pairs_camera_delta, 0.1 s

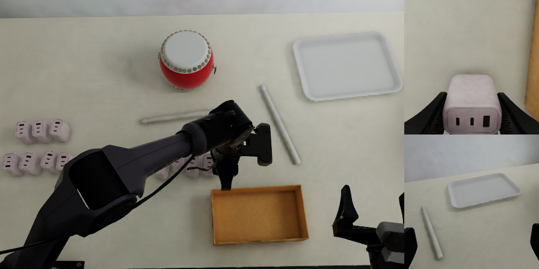R 310 112 653, 9 -79 60, 99 13 1, 100. L 52 64 847, 1 38 93, -1 93 -38, 43. Camera 858, -1 -38 -93

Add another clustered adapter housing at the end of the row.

R: position x=+0 y=+0 z=+0 | L: position x=+0 y=+1 z=+3 rotation rx=+0.2 ry=+0.2 rz=+0.0 grip=+19
